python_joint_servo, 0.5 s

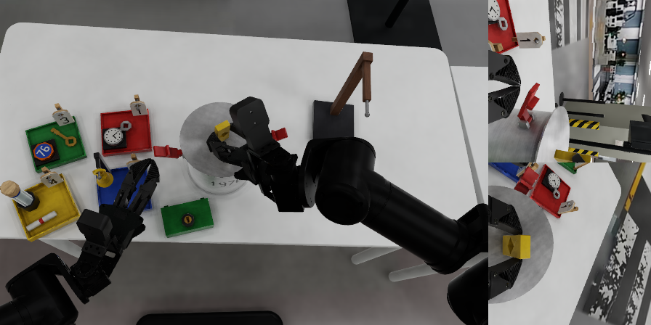R joints -46 -39 61 -111 -84 44 -41, 529 -9 201, 66 38 -64, 51 -86 1, 30. L joints -16 52 -74 -97 44 -30 32, 480 149 128, 93 -34 -14, -34 -94 0, 0. Camera 168 21 962, 36 -9 -93, -2 -100 8
right.servo_j([-0.797, -0.680, 1.057, -1.941, -1.459, 0.763, -0.715])
right.gripper.move(0.030)
left.servo_j([-0.272, 0.911, -1.287, -1.685, 0.772, -0.520, 0.556])
left.gripper.move(0.000)

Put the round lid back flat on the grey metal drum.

right.servo_j([-0.796, -0.677, 1.058, -1.939, -1.462, 0.770, -0.724])
right.gripper.move(0.050)
